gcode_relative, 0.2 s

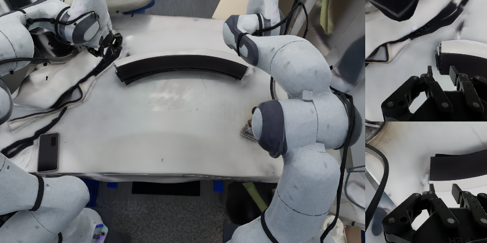R 716 -236 187, 9 -6 -99, 34 94 -3, 37. L 641 313 187, 7 5 -100, 57 -82 0, 37. Camera -36 -42 1112, 41 3 -91, 11 -99 2

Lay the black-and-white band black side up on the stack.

T1 G91 G1 X0.0 Y0.0 Z0.0 A0.0 B0.0 C0.0 S38.0
T2 G91 G1 X0.0 Y0.4 Z0.0 A0.0 B0.0 C0.0 S38.0
